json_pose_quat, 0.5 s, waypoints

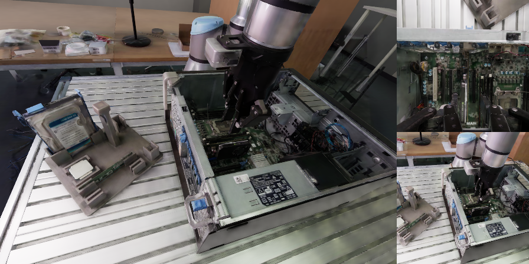R 90 457 172, 3 -5 -100, 0 -100 5, 34. Camera 267 688 414, -28 -64 -72, -95 29 12
{"arm": {"position": [0.090, 0.457, 0.172], "rotation": [0.024, 1.000, 0.001, 0.015], "gripper": 0.034}}

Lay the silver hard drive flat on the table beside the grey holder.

{"arm": {"position": [0.268, 0.394, 0.221], "rotation": [0.011, 0.989, 0.147, 0.008], "gripper": 0.042}}
